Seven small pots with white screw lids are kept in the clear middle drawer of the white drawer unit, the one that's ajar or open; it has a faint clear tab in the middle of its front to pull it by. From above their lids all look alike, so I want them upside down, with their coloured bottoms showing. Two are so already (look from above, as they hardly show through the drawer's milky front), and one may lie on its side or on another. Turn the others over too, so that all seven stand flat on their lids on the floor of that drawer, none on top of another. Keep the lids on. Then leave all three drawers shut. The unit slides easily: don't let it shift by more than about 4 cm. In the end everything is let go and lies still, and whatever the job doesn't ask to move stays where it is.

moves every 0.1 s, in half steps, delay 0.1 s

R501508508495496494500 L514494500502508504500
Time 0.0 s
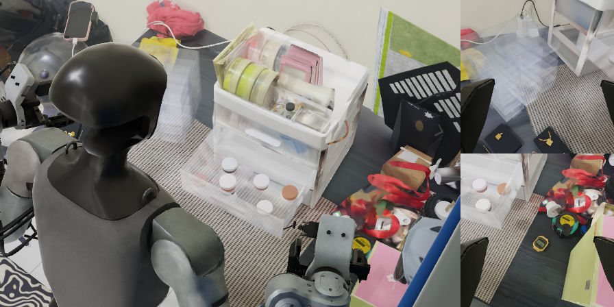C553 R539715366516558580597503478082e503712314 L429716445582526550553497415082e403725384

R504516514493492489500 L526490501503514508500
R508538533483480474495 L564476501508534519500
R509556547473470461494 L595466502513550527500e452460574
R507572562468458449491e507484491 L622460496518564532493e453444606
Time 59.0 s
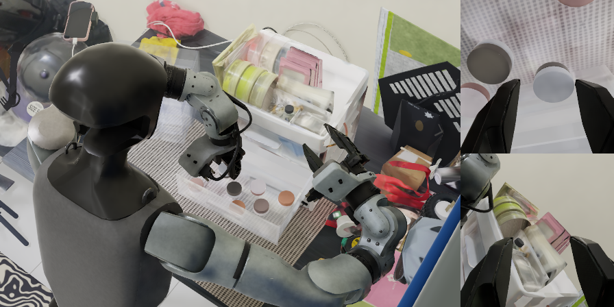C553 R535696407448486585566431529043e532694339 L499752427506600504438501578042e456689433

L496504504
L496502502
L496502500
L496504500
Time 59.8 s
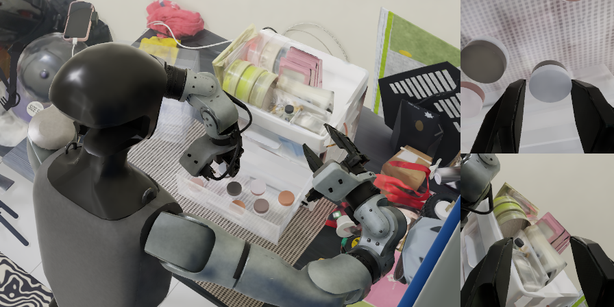C553 R535696407448486585566431529043e532694339 L499753427506600504438500578031e456689433

L498502500500500500490
L500502500500500500490
L498502500500500500490
L498494500
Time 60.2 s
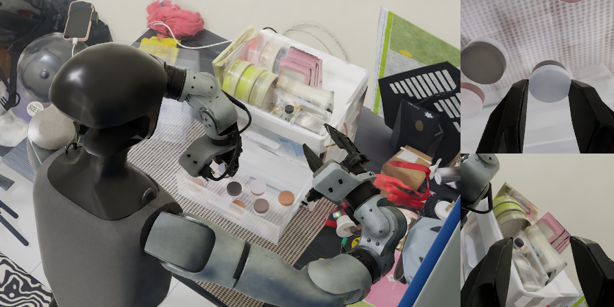C553 R535696407448486585566431529043e532694339 L499753427506600505438500578029e456689433

L500486500
L500462498
L502440496498500498490
L501430492490502485490e464476518
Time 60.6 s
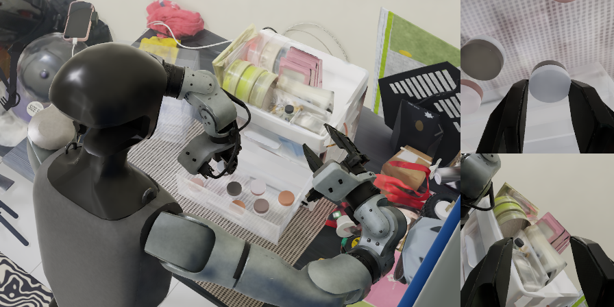C553 R535696407448486585566431529043e532694339 L499750428506600505437499578029e454688434

L500434486485504472490e446486524
L502438482475506453490
Re497510494 L505446475471510441490
Re497510494 L505448475468510433490
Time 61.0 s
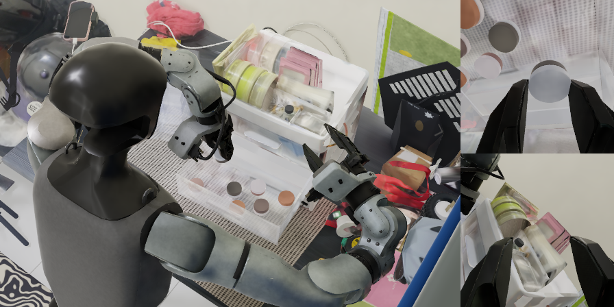C553 R535696406449486585567431529043e531694338 L498740427523597495439518577029e444685438

L509446471468512429490
R484502504500494498500 L509444475470512427490
R472514505496488500500 L509442475470512427490
R443532510490476501500 L508440479470512427490
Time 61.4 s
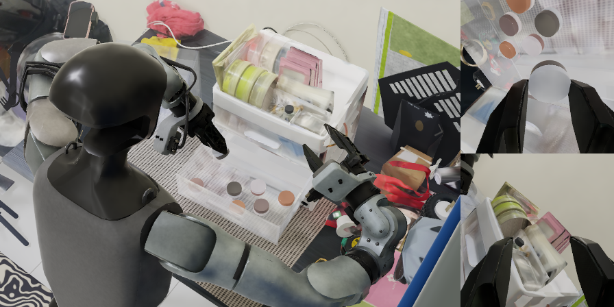C553 R534696407448487584566431530043e531695338 L498732424559577476456555571029e427688439

R419548515486466502500 L508438481470512427490e442534482
R400560519480458502500 L504438479470510427490e449538479
R394564520480454500500 L502436478470508425490
R393566518478454500500 L498434478474506426490
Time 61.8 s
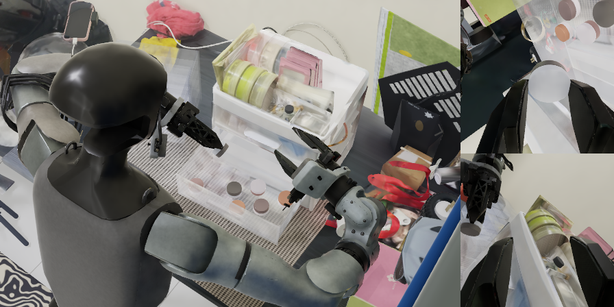C553 R521703409432492573559435548043e531698342 L498724420582541460488581558029e417694436

R395566516478454500500 L495438472474506430490
R419552511482466500500 L494450479480504446490
R441538509488474499500 L494462483486504461490
R470522503492488499500e491520511 L497476490494502479490
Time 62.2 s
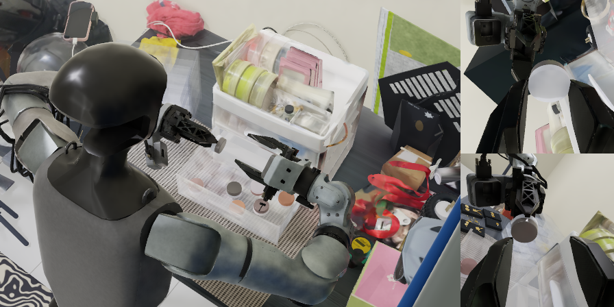C553 R505712412416498555545441567043e530703348 L497716416589504454520587545028e412699433

R486510502496494500500e492516505 L497488494497502490490
L500494496
R496498500 L500498496
R496498500 L500498496
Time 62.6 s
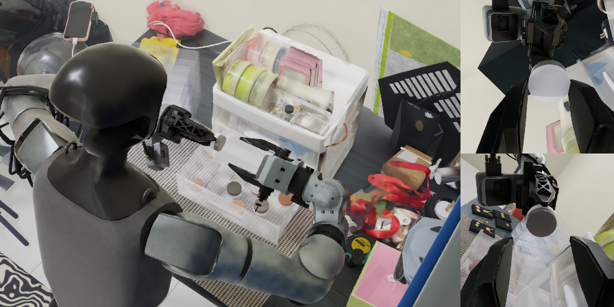C553 R503715412414501552542442570043e529704349 L497714415589497454525586543028e412700432

R496498500
hold
hold
hold
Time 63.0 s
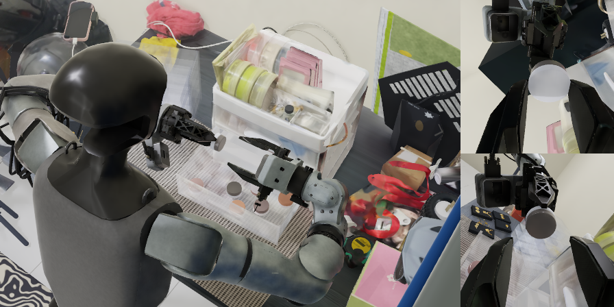C553 R502714412414500552542442570043e529705349 L497714415588497454526586543028e412700432

hold
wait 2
R487500508
R473500515
R460502523
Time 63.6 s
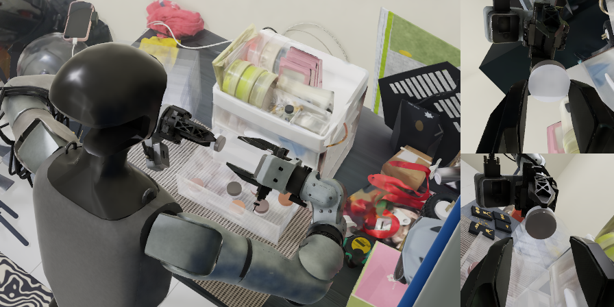C553 R501714413414500552542442570043e529705350 L497714415588497453526587543028e412700432

R453502527
R462502522
R475500515
R495500507
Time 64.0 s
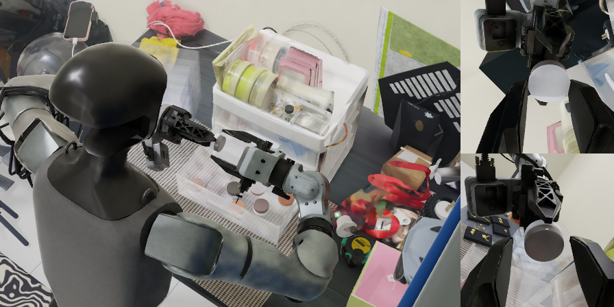C553 R495714417414500552542442570043e528706351 L497714415588497453526587543028e412700432

R502500504
R504498502
R504496502
R502496500502500502474
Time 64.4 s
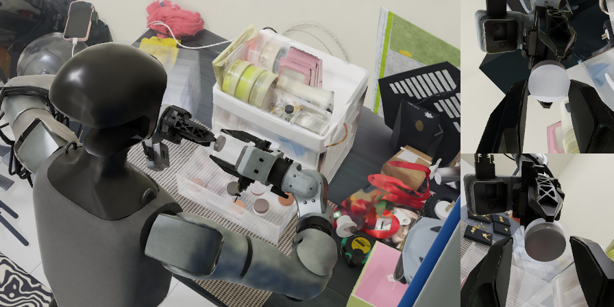C553 R494715417414501552542443570043e528706352 L497714415588497453526587543028e412700432

R502496502502500500474
R500496502502500502485
R500496500500500500490
R500496500500500500490
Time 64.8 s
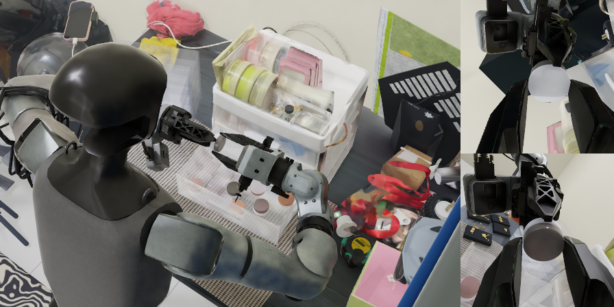C553 R495715417414500552542442570029e528706352 L497714415588497453526587543028e412700432

R500496500500500500490
L498502502500500500516
L498502502500500500516
L491502505500500500512
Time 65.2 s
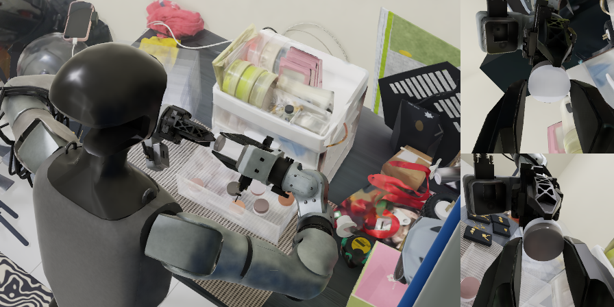C553 R495715417414500552542442570029e528706352 L497713415588496453526587542037e412700432

L483502510
R500498502499496492490 L467494526494500503500
R500494504500494486490 L454484539490502503500
R499488506496484466490 L451458562473506509500
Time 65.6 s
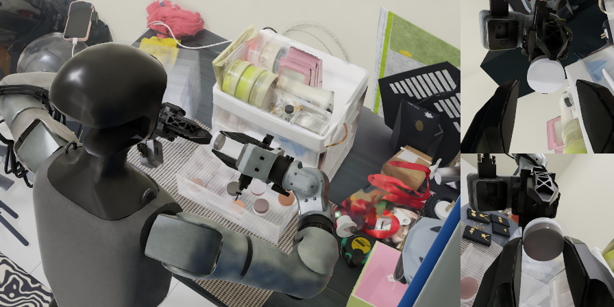C553 R495714418414502551540441570029e529704353 L493713418588496453526587541043e410698432

R497486506494476448490 L454434576457510511500
R497488508493472434490 L459416587447512514500
R499496508490470431490 L458418589441512517500
R503522510488470429490 L466438570453508513500
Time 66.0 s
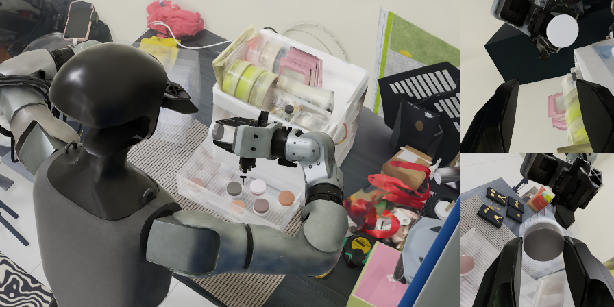C553 R494709419412529537510433574029e531696358 L485702430586491449522596520043e412691434

R505544511490472429490e490474555 L474460551465506514500
R508568513490472429490 L485484528481502510500
R511574513492472426490 L493494513492500505500
R514574515494472424490 L496500504
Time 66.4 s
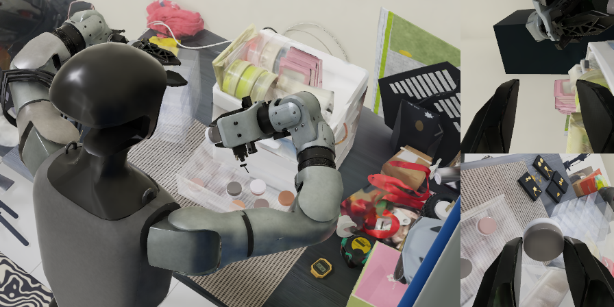C553 R493716421426565519468441574029e530690368 L482695438584486448517599501043e418689437

R515578512494472424490
R516578514494472424490
R516576514494472424490e462474557
R518572514494472426490e458474555
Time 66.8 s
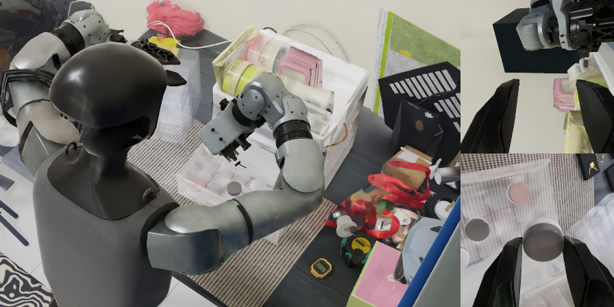C553 R493728424458590505433465565029e525688378 L481695439585486449516599500043e418689437

R519572512494474428490 Le502484502
R517558510494482446490 Le502482502
R519538510497488458490
R519516508499496476490
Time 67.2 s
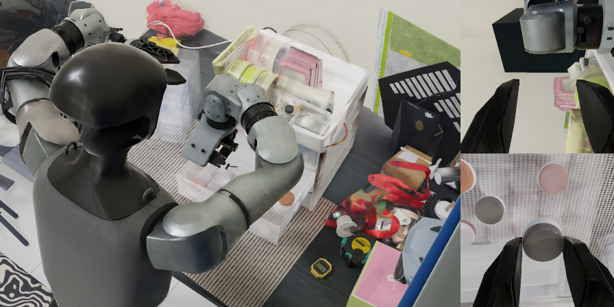C553 R493738425491600498415493553029e518685386 L481694439585487449516599501043e418687437

R515506506500500486490e493488507
R511500505501502494490e498488502
R507500505
R506502503
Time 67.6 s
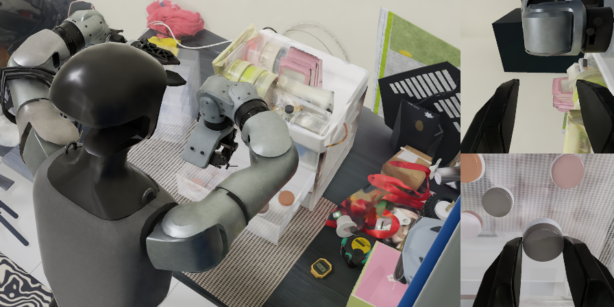C553 R495739425499600498414500551029e516684388 L481695439585486449516599500043e418687437

R504500504
R502500504
hold
hold
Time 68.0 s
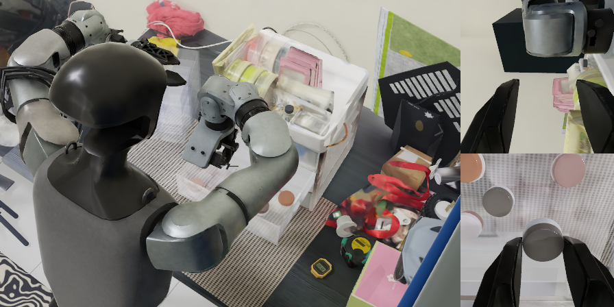C553 R495740426499600498414500552029e516684388 L481695439585486449516599500043e418687437

hold
hold
hold
R500512498
R499524494
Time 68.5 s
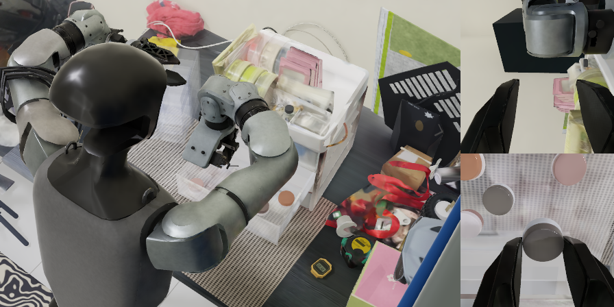C553 R496740426500600498414501552029e516684388 L481695439585486449516599500043e418687437

R499544494
R500560496
R502560498
R506552499
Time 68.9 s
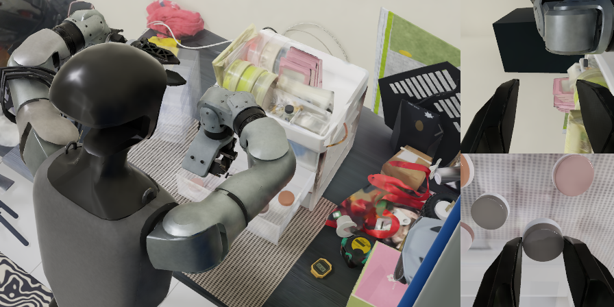C553 R495747425499600499414500552029e515687388 L481695439585486449516599500043e418687437

R504534498
R502522498
R504508500
R502502500
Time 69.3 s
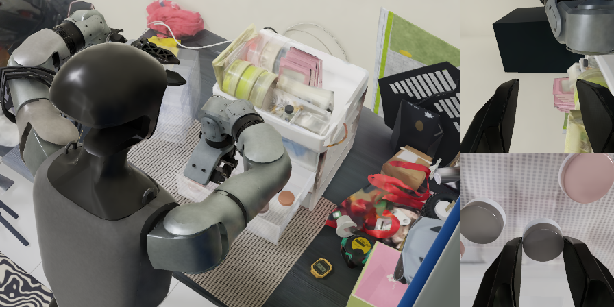C553 R495752426500600499415500552029e514690388 L481695439585486449516599500043e418687437

R502500500500500500514
R500500500500500500510
R500500498500500500506
hold
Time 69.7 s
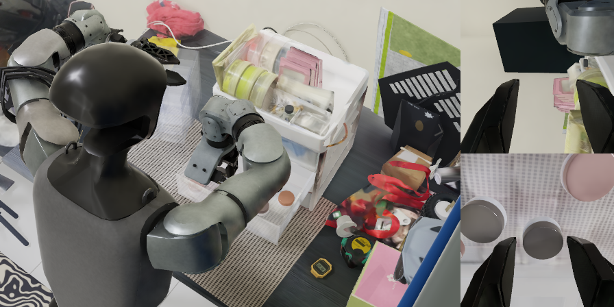C553 R496752426500600499415500552038e514690388 L481695439585486449516599500043e418687437

hold
hold
R500492502
R500484504
R504464502
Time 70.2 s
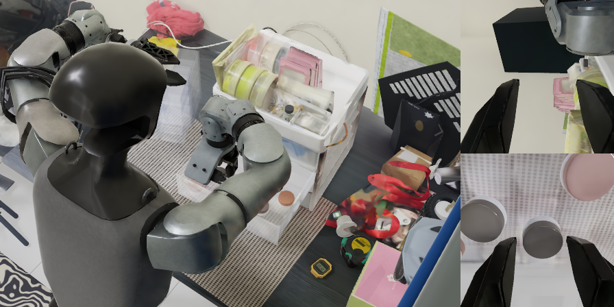C553 R496752426500600499414501552038e514690388 L481695439585486449516599500043e418687437

R504446498
R527442485502500500500
R539446473504498502500
R562456459506498499500
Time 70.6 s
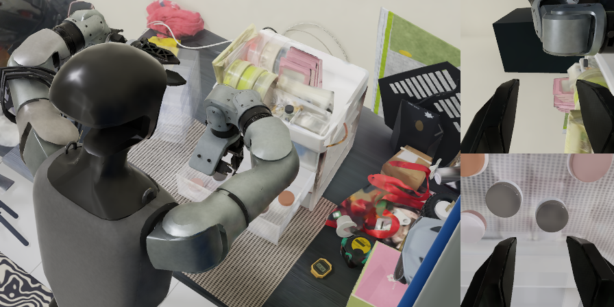C553 R500744425502600500415501553038e518685386 L481695439585486449516599500043e418687437

R567464452508496499500
R554476462506496499505
R535486474504496500505
R511494489
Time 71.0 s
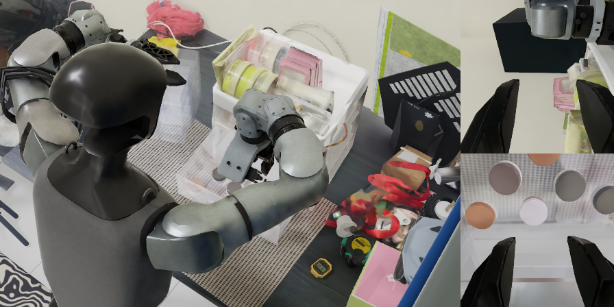C553 R513738418504600504416501553041e527681376 L481695439585486449516599500043e418687437

R505498493
hold
hold
hold
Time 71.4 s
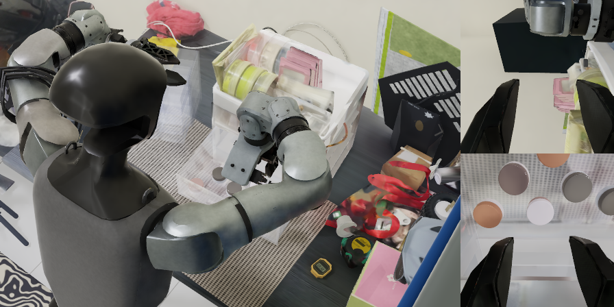C553 R514737417504600504415501552042e528681375 L481695439585486449516599500043e418687437

hold
R498516500
R498532500
R502556502
R505570506
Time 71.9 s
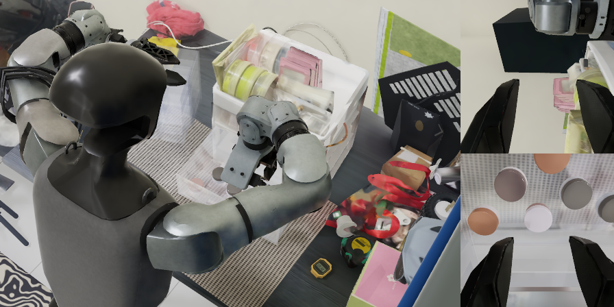C553 R513741417502600504414500552042e527683375 L481695439585486449516599500043e418687437

R507568505
R509558505
R508538503
R506526501
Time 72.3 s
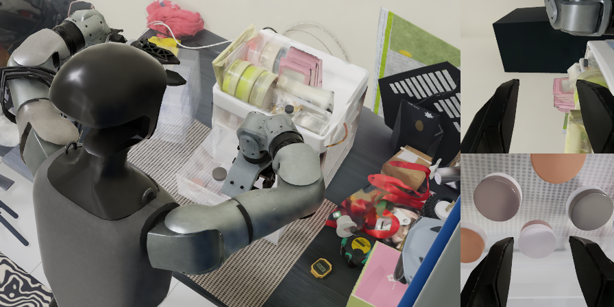C553 R513751418502600505414499552042e526688376 L481695439585486449516599500043e418687437

R504508502
R502498502
R502496502
Le502490502
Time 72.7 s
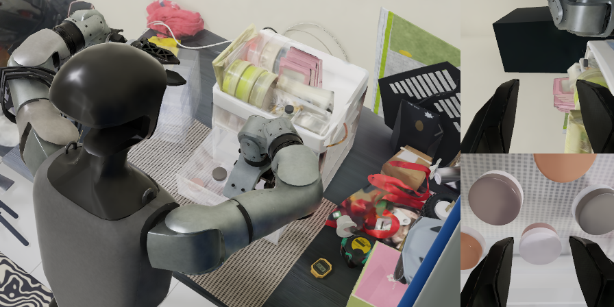C553 R514753418503600505415500552042e526689377 L481695439585486449516599500043e418687437

Le502490502
hold
R498498500500498500475 L500506500
R498500500500498500475
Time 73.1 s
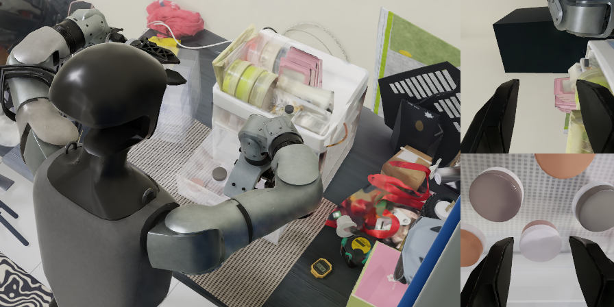C553 R514753418503600505415500552037e525689377 L481694439585486449516599501043e418686437

R498500500500500500486
R500500500500500498490
R500500500500500500490
R500500500500500500490
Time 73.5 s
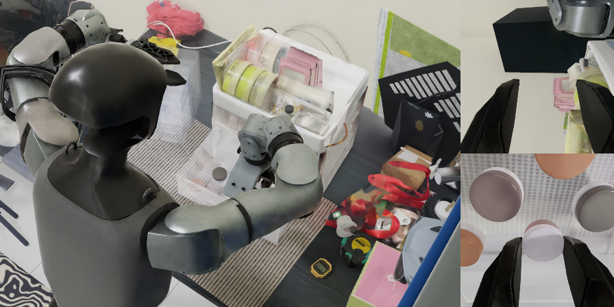C553 R514753418503600505415500552029e525689377 L481695439585486449516599500043e418686437

R500492500
R500484502
R498460500
R498442498500502502490
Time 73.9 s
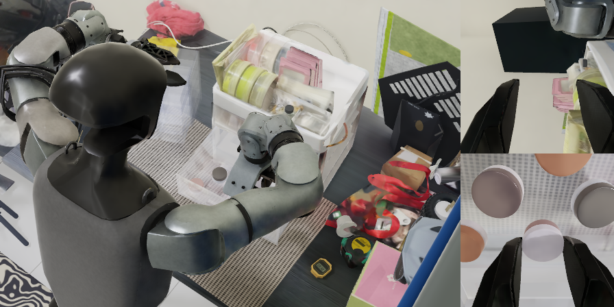C553 R514751418504600505415501552029e526688377 L481695439585486449516599500043e418686437

R490428497500508518490
R479428496500514532490
R469428495500526550490
R465430496499534563490
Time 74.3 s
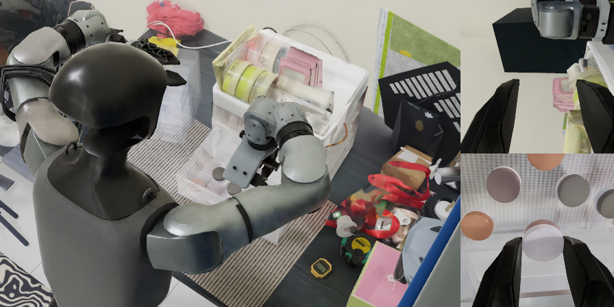C553 R513740418493600504418492557029e528683375 L481695439585486449516599500043e418686437

R462428500500536570490
R462428502500538572490
R464426502500538572490
R464426504500538572490
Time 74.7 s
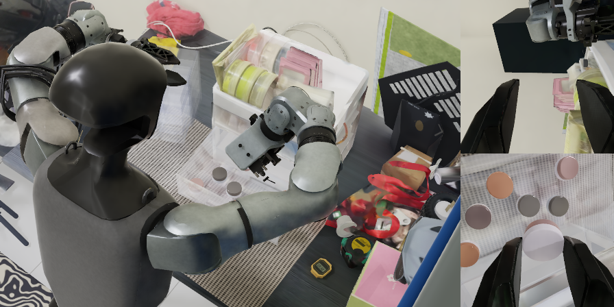C553 R507728417458590508441466573029e530681370 L481695439585486449516599500043e418686437

R464424506500538572490
R466422506500538572490
R466430504500538574490 L503510490504500500500
R466438506502540574490 L508520479508500501500
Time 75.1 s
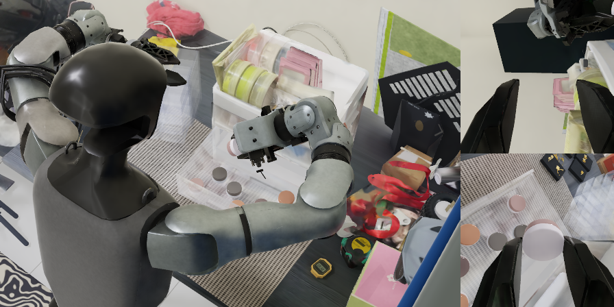C553 R502717417428567520477450584029e532683364 L481695439585487449516599501043e418686437

R466462506502540572490 L515544454516500500500
R469482508502538572490 L521566435522498502500
R471500507502536570490e498560462 L525576421528498499500
R477504507503536566490e492564465 L529574418532498496500
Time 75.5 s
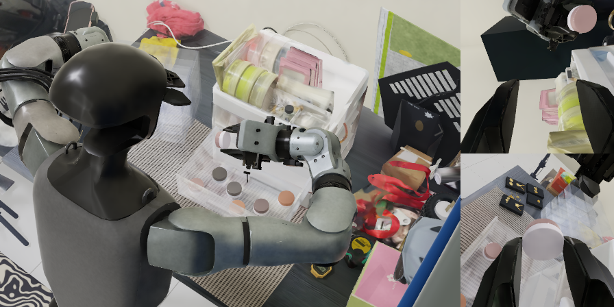C553 R497714417414533539520451585029e534688356 L484704431585493447515598511043e414687435

R483498506506528550490 L523556435526498497500
R489494507506520534490 L515542454522498498500
R494492505504510518490 L506524477512498501500
R498494502503504510490 L501516490
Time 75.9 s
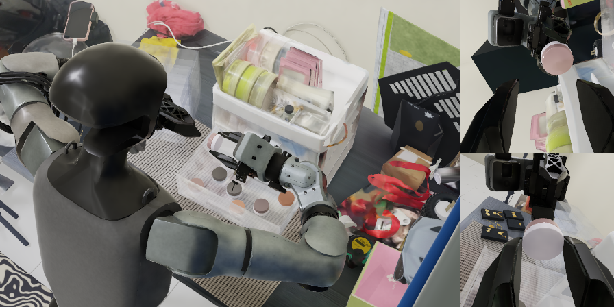C553 R494715418415509553545460580029e532696352 L488712420585499448517595525043e411690434

R500494500 L497510494
R500494498 L496510496
R502496498 L496508496
L496510498
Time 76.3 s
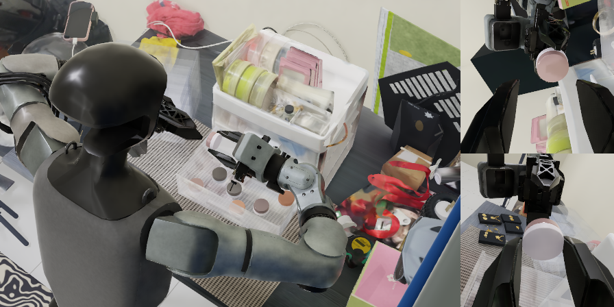C553 R493715418416507553547460579029e532697352 L488713420585499448517595526043e411690434

L496506498
L498504498
hold
hold
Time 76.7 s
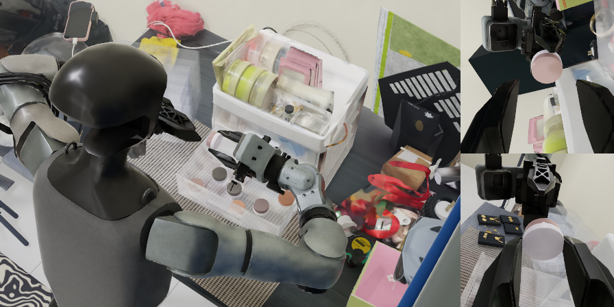C553 R493714418416506554547460579029e532697351 L488714419585500448516595526043e411690434

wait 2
L511496495
L525492487
L540490479
L550488476
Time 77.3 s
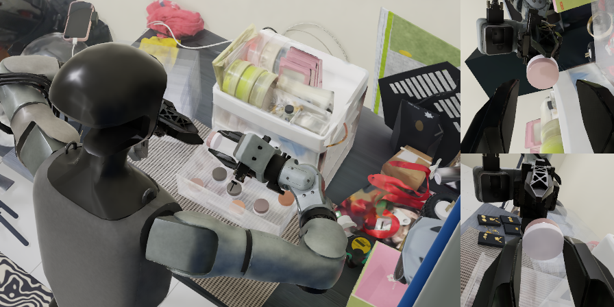C553 R493714418416506554547460579029e532697351 L490714418585502448514595526043e412691434

L540488483
L527488491
L510492501
L504496502
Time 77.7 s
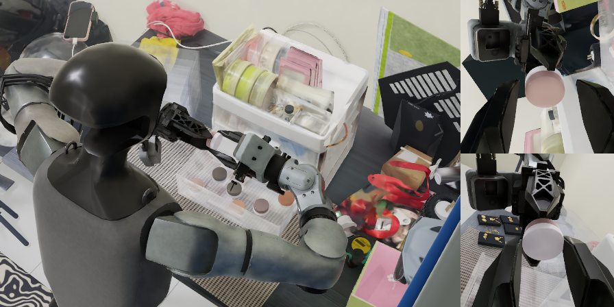C553 R493714418416506554547460579029e532697351 L495714415585502448514596526043e415693435

L502496502
L502496502
L502496502500500498475
L502496502500500498475
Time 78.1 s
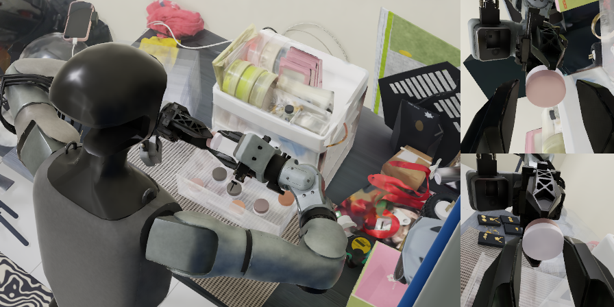C553 R493714418416506554547460579029e532697351 L495714415586501448515595526039e415693435

L502496502500500498484
L502500502502500500491
L502500502502500500491
L502500500502500500491
R500500500500500500516 L500498500
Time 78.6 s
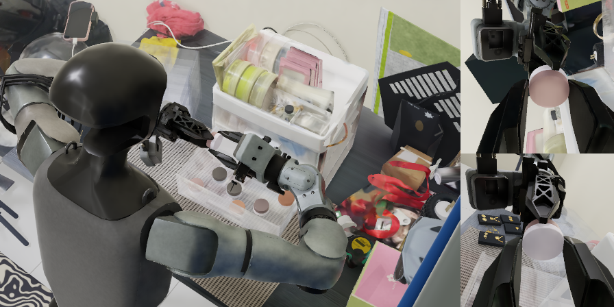C553 R494715418416506554547461579029e532697351 L495714415585500448516595526028e415694435

R500500500500500500516 L500498500
R508500495500500500511
R515500490
R540492479496500498500 L500502500503498506490
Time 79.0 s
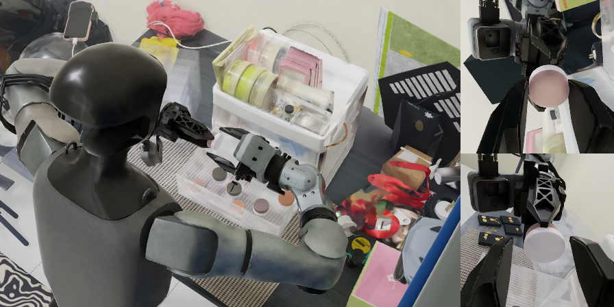C553 R494714417416505553547460579043e532696351 L495714415586501448515595527028e415693435

R559482473 L500504498506498515490
R579462471490500501500 L501514494512494537490
R587444472488498501500 L501520490518492552490
R574448482488500501500 L498526486521490566490
